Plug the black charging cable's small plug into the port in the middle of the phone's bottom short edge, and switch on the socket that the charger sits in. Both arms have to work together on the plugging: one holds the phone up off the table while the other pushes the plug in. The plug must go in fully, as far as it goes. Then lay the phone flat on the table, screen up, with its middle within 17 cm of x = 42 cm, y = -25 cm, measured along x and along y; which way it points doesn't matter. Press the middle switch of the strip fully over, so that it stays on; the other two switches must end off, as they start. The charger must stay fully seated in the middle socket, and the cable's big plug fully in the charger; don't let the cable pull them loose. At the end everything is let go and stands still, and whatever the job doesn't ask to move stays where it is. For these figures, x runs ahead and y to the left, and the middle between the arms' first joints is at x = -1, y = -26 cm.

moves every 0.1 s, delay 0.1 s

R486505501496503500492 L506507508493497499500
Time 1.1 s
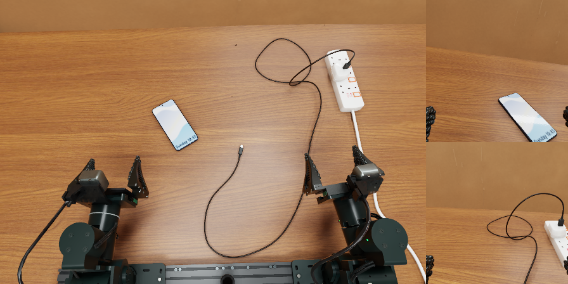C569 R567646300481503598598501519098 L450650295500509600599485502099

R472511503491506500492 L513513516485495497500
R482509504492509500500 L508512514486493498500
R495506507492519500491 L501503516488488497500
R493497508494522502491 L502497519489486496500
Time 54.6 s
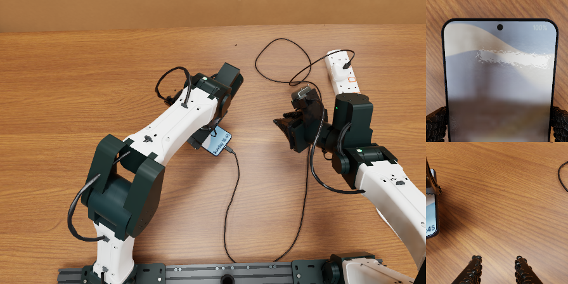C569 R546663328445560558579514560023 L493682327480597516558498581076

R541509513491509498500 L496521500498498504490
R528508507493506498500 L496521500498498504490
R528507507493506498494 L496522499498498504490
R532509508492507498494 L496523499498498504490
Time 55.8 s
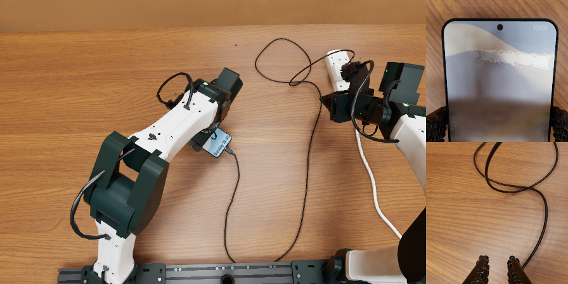C569 R576664343463573558592521531011 L494686328481597517558497582076

R542513514490510498500 L496524499498499504490
R532513507492508498500 L495522499498499504490
R528514510494506498496 L495523498497498505490
R528516514494504498500 L495523498497498505490
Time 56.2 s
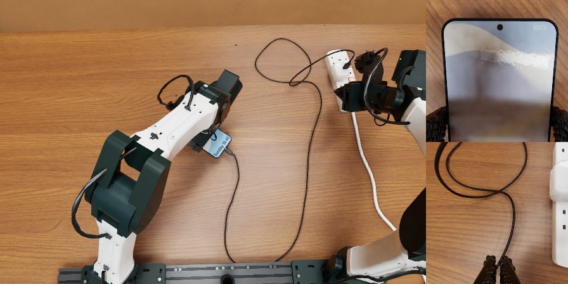C569 R586666349469576557595522523001 L494688328481597517557497582076

R534519520493505498500 L495525498497498505490
R526518510493504499500 L496522499498499504490
R523519511495502499500 L495522498498499504490
R524519517496501499500 L495523498498498504490
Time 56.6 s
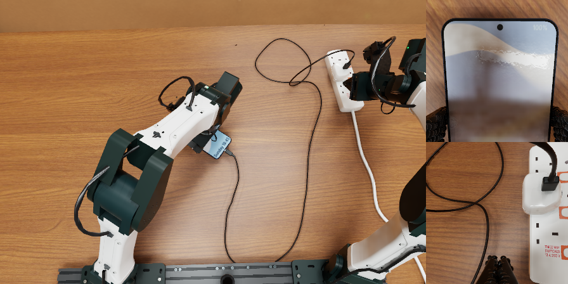C569 R593668357472578556596522518000 L494690328480597517557497582076

R526522521496500499500 L495523498497498505490
R520521511495500499500 L495522498497498505490
R515522506496499500500 L495522498497499504490
R512522504496499500500 L496520499498499504490
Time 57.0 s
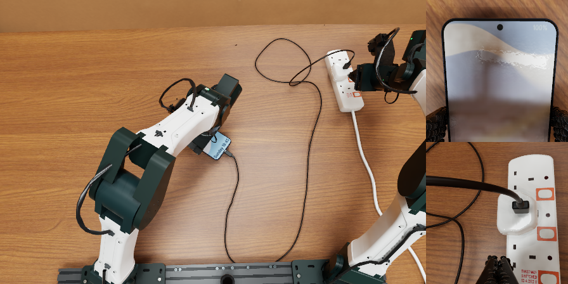C569 R599672366473578556596521517000 L494692327480597516557498582076

R512524503496499500500 L496520498498499504490
R511524500496500500500 L495520497498499504490
R509520499497500500500 L495520497497498505490
R509516499 L495519497497499505490
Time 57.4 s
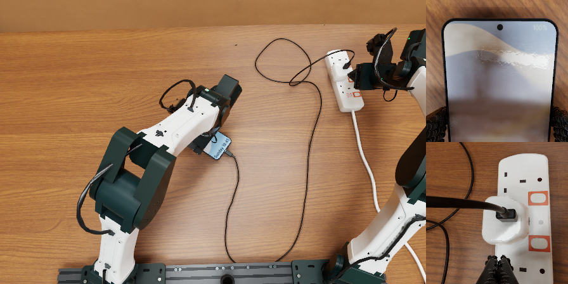C569 R602677369473579555596521517000 L494693328480597517557497582076

R509515499 L495518498498499504490
R509516499 L495517498498499504490
R509516498497499500500 L495517498498499504490
R509516498497499500500 L495517498498499504490
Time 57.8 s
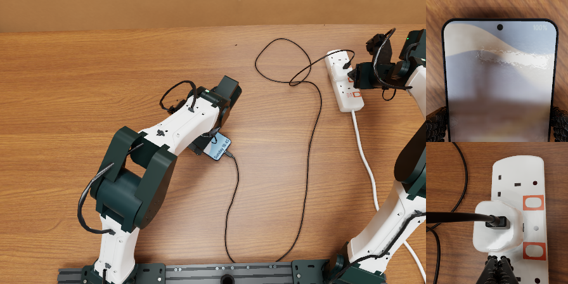C569 R603679371473579556596521517000 L494694328480597516557498582076

R507514496497499500500 L495517498498499504490
R506512494497500501500 L495517498498499504490
R505511493497500501500 L495516498497499505490
R504510493497500501500 L495516498497499505490
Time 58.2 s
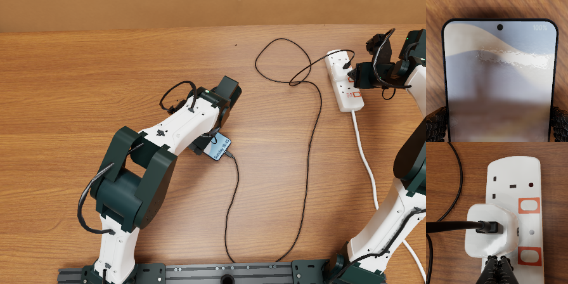C569 R604680372473579556596521517000 L494694328480597517557497582076

R504510493497500501500 L495516498498499504490
R505510493497500501500 L496515500498499504490
R505510493497500501500 L495515498498499504490
R504510493497500501500 L495515498498499504490
R504510493497500501500 L495515498498499504490
R504510493497500501500 L495515498498499504490
R504510493497500501500 L495515498498499504490
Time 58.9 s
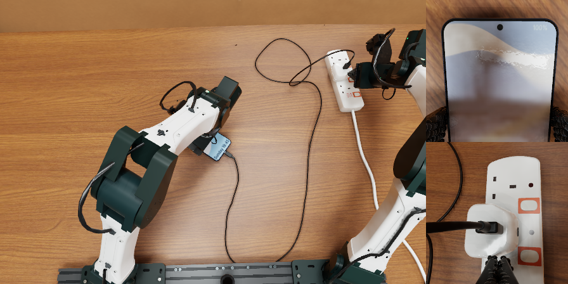C569 R604680372473579556596521517000 L494695328480597516557498582076

R504510493497500501500 L496513499498499504490
R504510493497499501500 L497509499499499503490
R502508494 L498508499
R499505496 L498508499
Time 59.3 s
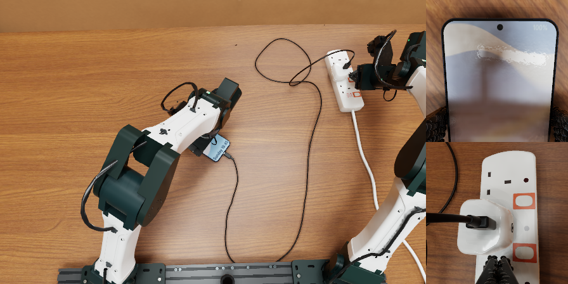C569 R605682371473579555596521516000 L493696327478596516557499582076

R498502497 L498508499
R498501498 L498508499
R498501498 L498508499
R498501498 L498508499
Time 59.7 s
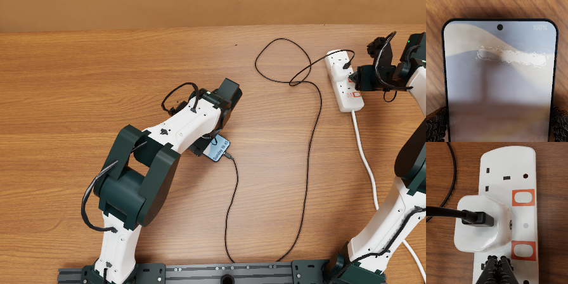C569 R605682371473579554596521517000 L493696327478596516557499582076

R498501497 L498508499
R498501498 L498508499
R499501498 L498508499
R499501498 L498508499
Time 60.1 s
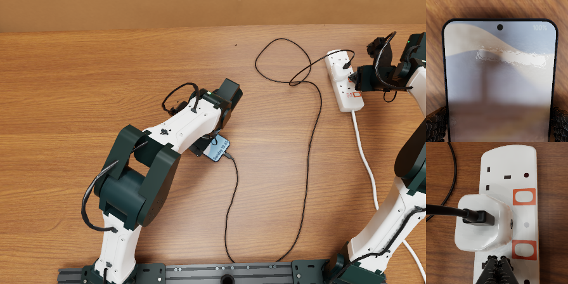C569 R605683371473580554596521517000 L493696327478596516557499582076

R499501498 L498508499
R499500498 L498508499
R499501498 L498508499498499501524
L498508499498499501524
L498508499498499501520
L498508497497499500500
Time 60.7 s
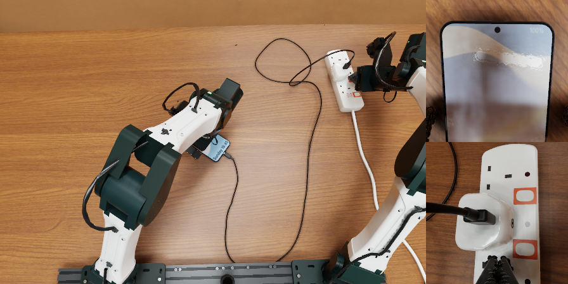C569 R605683370472580554596522517000 L493696328477596517556499583098

L498508497497499500500
L498508497497500500500
R502504503 L500495500500500498500
R505508507 L502482503503500496500
R507511509 L506469504506500494500
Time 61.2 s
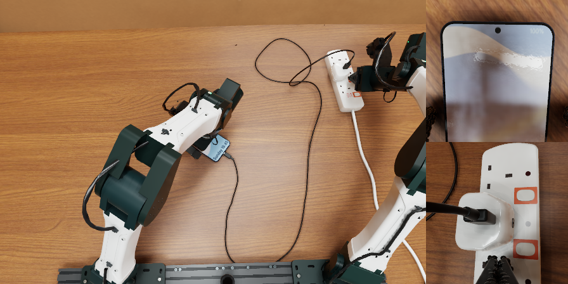C569 R605683371472580554596522517000 L493696328476596517556499583098

R506511508 L509457506508501492500
R504506505 L509458506508501492500
R503504504 L514460499506503491500
R502503504 L518466493503504491500
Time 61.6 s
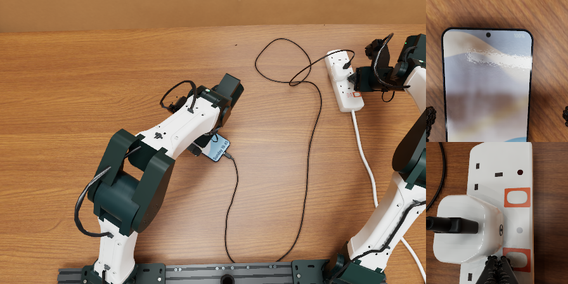C569 R606687372472580553596522517000 L494690330479595522556493583098

R502503504 L517471492502504492500
R502504503500501500500 L516472491501504492500
R502503503 L514473492501503491500
R502502504 L512474494502503492500
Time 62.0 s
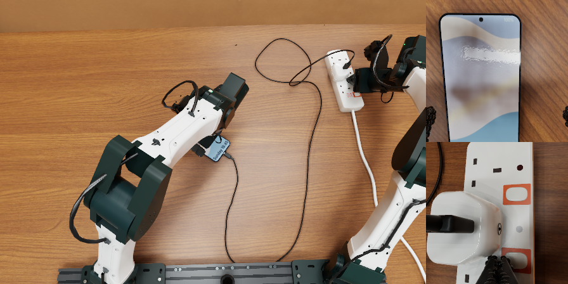C569 R606689372471581552596523517000 L498686328483596523558490581098

R502503503500500500500 L513474494502503492500
R502504502 L512476493501503493500
R501503502 L510478494501503493500
R501505500499501500500 L510477495501502493500
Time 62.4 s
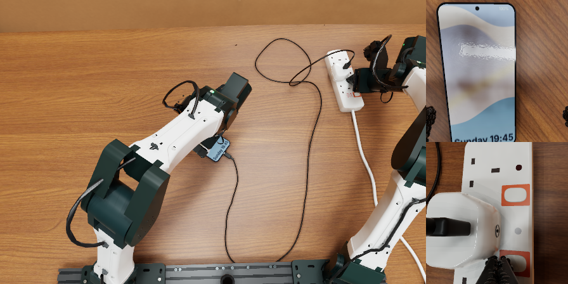C569 R606689373471581552596523517000 L500684327486596524559489580098

R500507500 L510475495502502493500
R500507500 L510476495502502493500
R500509499498501500500 L511475495502503493500
R500511499 L510475495502503493500
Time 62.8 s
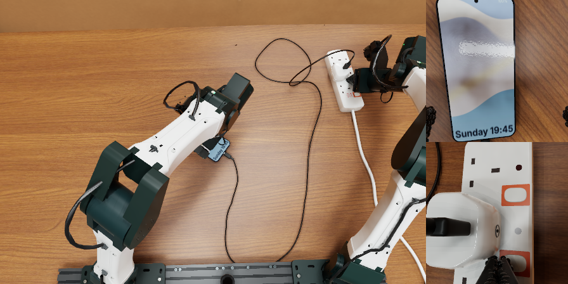C569 R606689373471581552596523517000 L501683326488596524560488579098

R500511499 L509477495502503493500
R500511499 L508478496502502494500
R500511499 L506480496501502494500
R500511499 L505481497501502495500
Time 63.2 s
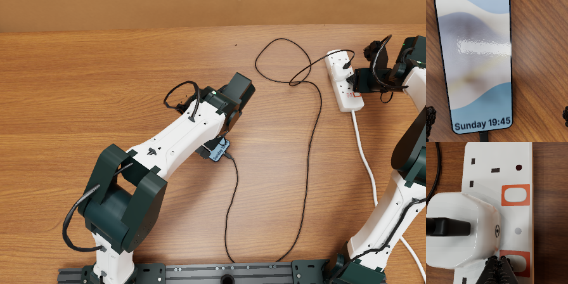C569 R606689373471581552596523517000 L503682325489596524560487579098

R500511498 L505481497501502495500
R500510498 L505481498502502495500
R500510497497501500500 L505481498502502495500
R500510497497501500500 L505481498502501495500
R500510497497501500500 L505481498501502495500
R500511497497501500500 L505481498502502495500
R501511497497501500500 L506481498502502494500
R501510497497501500500 L505481498502502495500
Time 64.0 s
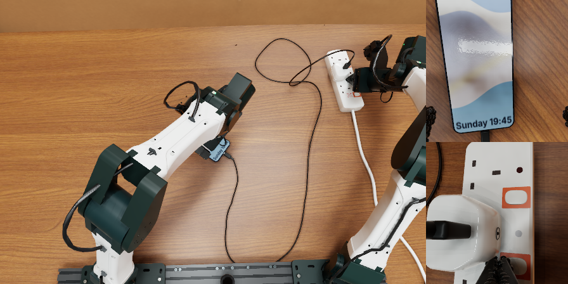C569 R606689373471580552596524518000 L502682325489597524560487579098

R501511497497501499500 L505481497501502495500
R501510497497501499500 L505481497501502495500
R500510496497501499500 L505481498502502495500
R501510496497501499500 L505481499502502495500
R501511496497501499500 L505481498502502495500
R500510497497501499500 L505481498502502495500
R500511496497501499500 L505481498502502495500
R501510496497501499500 L505481498501502495500
R501511496497501499500 L505481498501502495500
R501511496497501499500 L505484499502501495500
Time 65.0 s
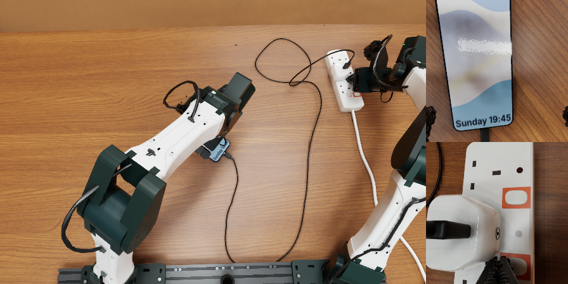C569 R606689373470580552595524518000 L503681325490597524560487579098

R501511496497501499500 L504486500502501496500
R500510496497501499500 L503487499501501496500
R501510496497501499500 L503487498501501497500
R501510496497501499500 L503488498501501497500
R500495498499501498500 L503487499501501497500
R500480499501501497500 L504487499501501496500
R501466495503501497500 L504487500502501496500
R502452492505501496500 L504487500502501496500
R504443482506501496500 L503488499501501497500
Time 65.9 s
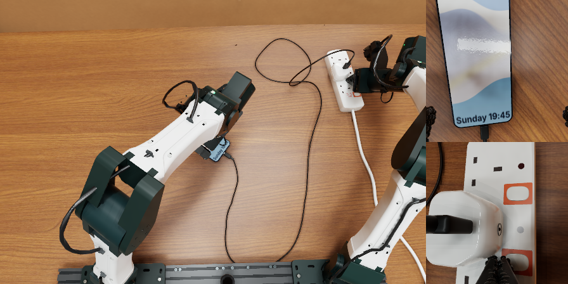C569 R606688372470580551595524517000 L503680324491597524560486579098

R505441473506501496500 L503488499501501497500
R506454472504500496540 L503488499501501497500
R503468476503500497540 L503488499501501497500
R500479481502499498540 L503488499501501497500
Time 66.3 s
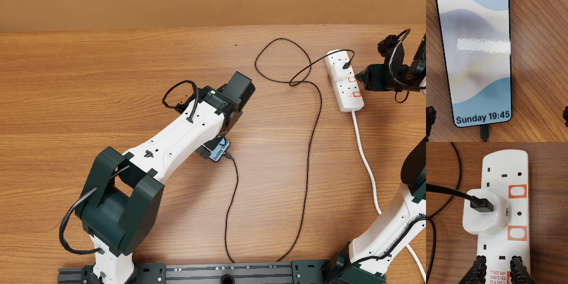C569 R608675366473579555596521517028 L503680324491597524560486578098

R498483483502499499530 L504488500501501497500
R499480485502499499520 L504488500501501497500
R499478486503499499506 L504488500502501496500
R498476487503499499500 L504488500502501496500
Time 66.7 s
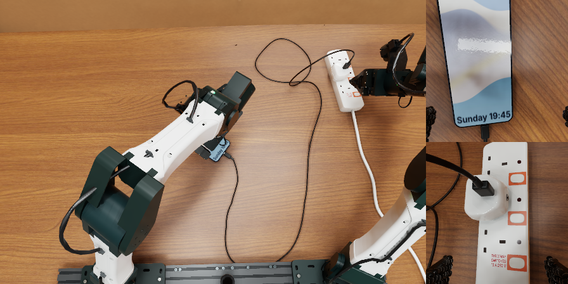C569 R609675362473580554596521516069 L503680324491597524560486579098

R498477487503499499500 L503488499501501497500
R497479489503499499500 L503488499501501497500
R497482491503499499500 L503489499501501497500
R497483493503499499500 L504488500501501497500
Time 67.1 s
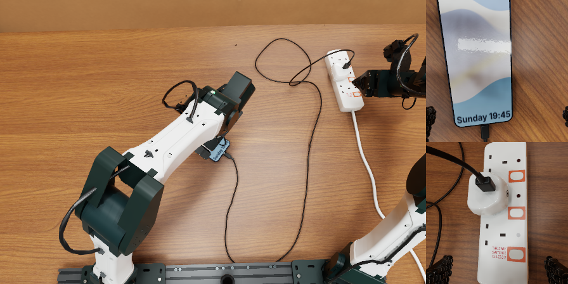C569 R609673360473580554596521517069 L503680324491597524560486579098

R497484493 L503488500501501497500
R497483494503499499500 L504488500502501496500
R497483494 L504488500502501496500
R497482495503500499500 L503489499501501497500
R497483494503500500500 L503489499501501497500
R497483494503500500500 L503489499501501497500
R497483494503500500500 L503489499501501497500
R498482495503500499500 L503489499501501497500
R498482495503500499500 L503490500501501497500
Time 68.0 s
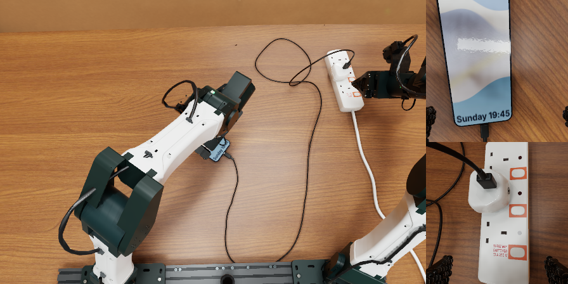C569 R609673360473580554596521517069 L503679324492597524560485578098

R498483497503500499500 L503492500
R498488497 L502496500
R498489497 L501498500
R498489496 L501498500
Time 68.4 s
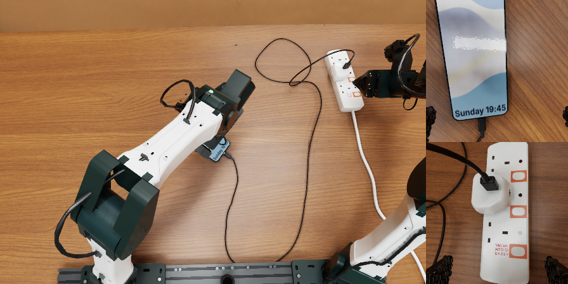C569 R609671360474580555596520517069 L504677324494597525560484578098

R498489497 L501498501
R498489496 L501498501
R498489497 L501498501
R498489497 L501498501
R498489497 L501498501
R498489497 L501498501
R498489497 L501498501
R499491497 L501498501
R499495498 L501498501
R499499498 L501498501
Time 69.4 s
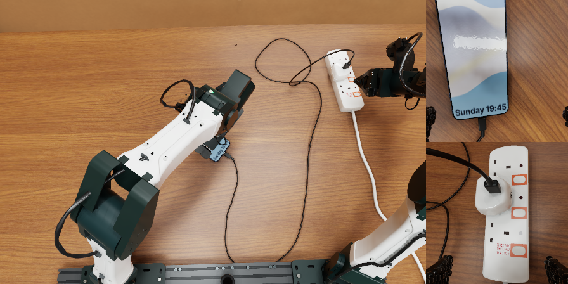C569 R608669359474579556597519518069 L504677324494597525560484578098

R500502498 L500498501
R500501498 L500498501
L501498501
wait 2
R494508503499500501462
R489514508498500501462
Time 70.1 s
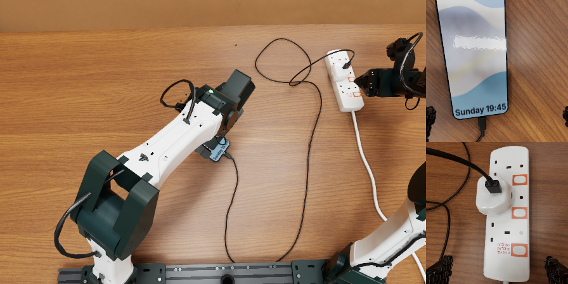C569 R608669359474579556597519518059 L504677324494597525560484578098

R486520513497500502460
R486527517497500502469
R489533519496500501482
R495532519497501501500
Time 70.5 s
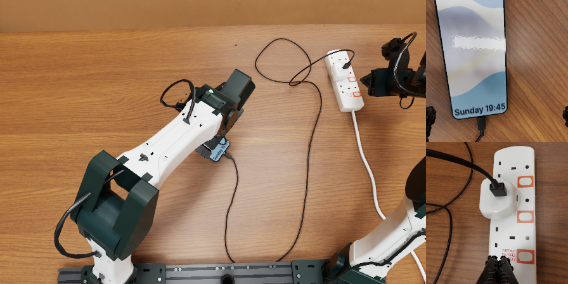C569 R606672361473579555596521518000 L504677324494597525560483578098

R500525519
R502515518
R501512518
R501511518
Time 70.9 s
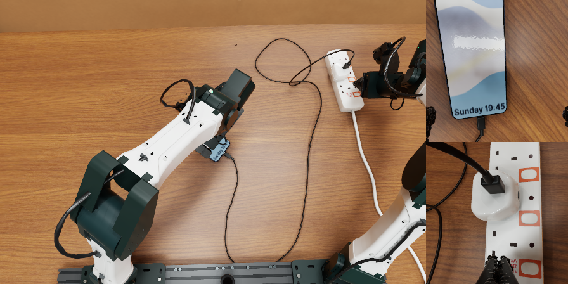C569 R605678363471579554596523517000 L504677324494597525560483578098

R501513517
R500515516
R500515516
R500515517
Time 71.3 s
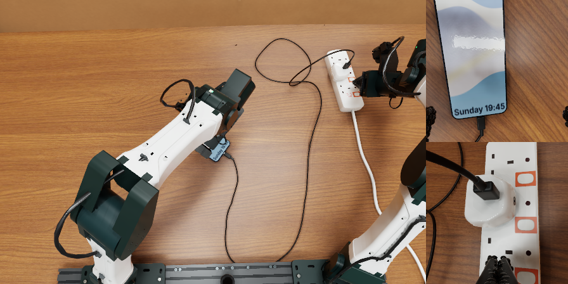C569 R606680365471579554596523516000 L504677324494597525560483578098

R500512516
R500510514
R500508512
R499507511
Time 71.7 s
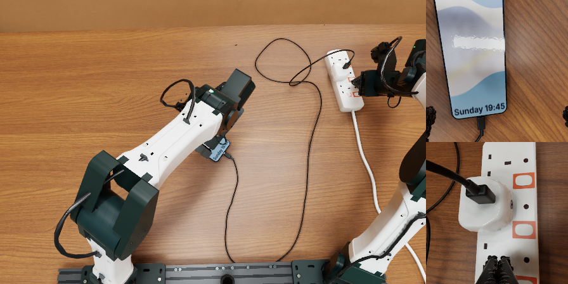C569 R606682366471579554596523516000 L504677324494597525560483578098

R499508511
R499508511
R499508511
R499508511
R499508511
R499507508
R500504505
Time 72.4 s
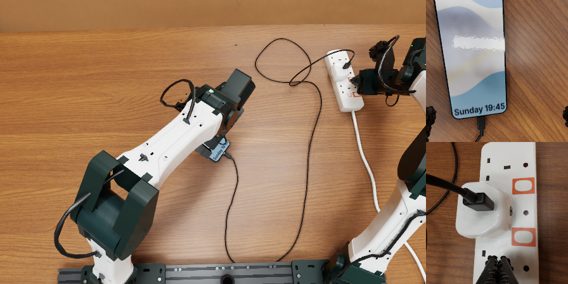C569 R606683368472579554596522517000 L504677324494597525560483578098

R502501503
R502500502
R501500502
R501500502
R501500502
hold
R501500502
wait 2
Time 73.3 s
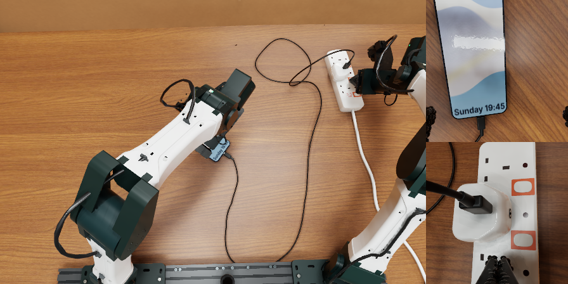C569 R606683369473580554596522516000 L504677324494597525560483578098

hold
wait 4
R502503507500497500500
R504506513500495500500
R502507510499495500500
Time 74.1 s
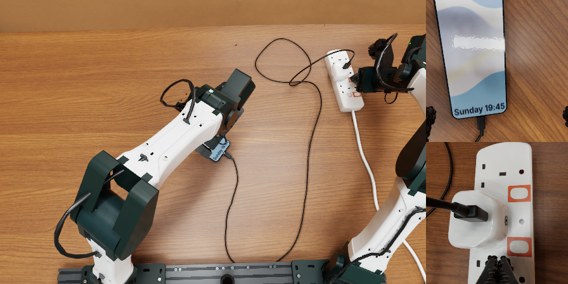C569 R607683371473579554596521517000 L504677324494597525560483578098

R500510505499495500500
R499509503499496501500
R498506501500496501500
R497507498499497501500
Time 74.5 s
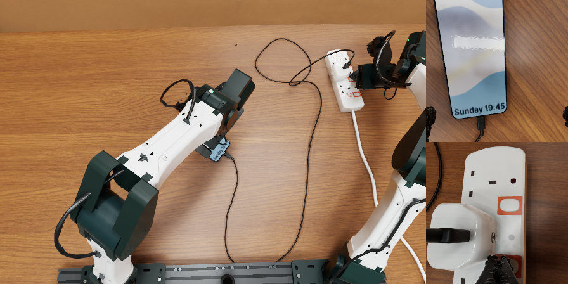C569 R608687374473580553596521518000 L504677324494597525560483578098

R496507496498497502500
R496506496499497502500
R496508495498497502500
R495508495498497502500
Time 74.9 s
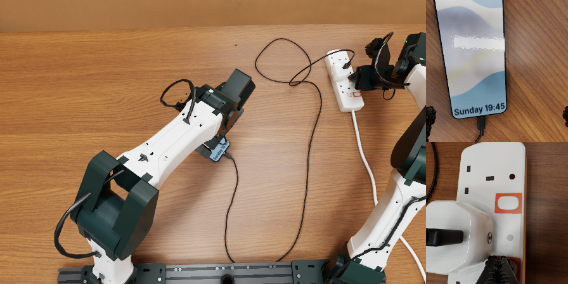C569 R608688374472581552596521519000 L504677324494597525560483578098

R495510494497497502500
R495511494497498503500
R495511493497498503500
R495511493497498502500
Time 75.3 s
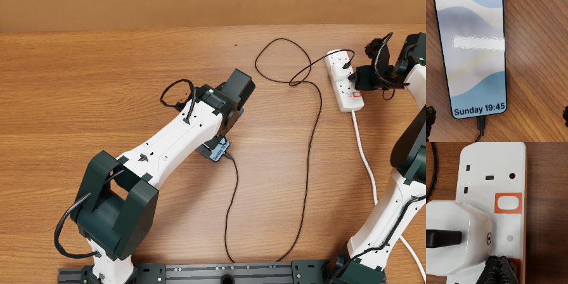C569 R608689374472581552596521519000 L504677324494597525560483578098

R495511493497498502500
R495511493497498502500
R495511493497498502500
R495511493497498503500
R495511493497498502500
R496511493497498502500
R497510493497499502500
